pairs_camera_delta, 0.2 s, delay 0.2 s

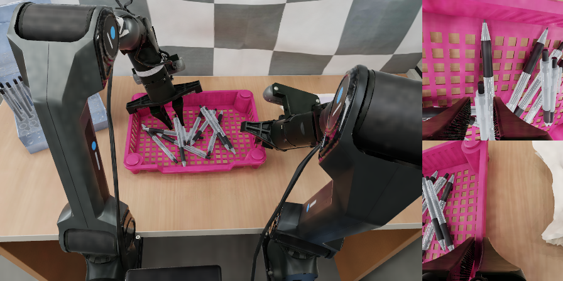R 111 -4 693, -37 11 92, 92 20 34, 7. L -82 -45 733, 27 70 66, 95 -28 -9, 23. Camera 581, 2 -62 -78

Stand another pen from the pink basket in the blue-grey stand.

R: position x=-1 y=+4 z=+1 rotation rx=-1.0 ry=-0.3 rz=+0.0 grip=-6 | L: position x=+1 y=+3 z=+2 rotation rx=+0.9 ry=+0.4 rz=+0.8 grip=-1
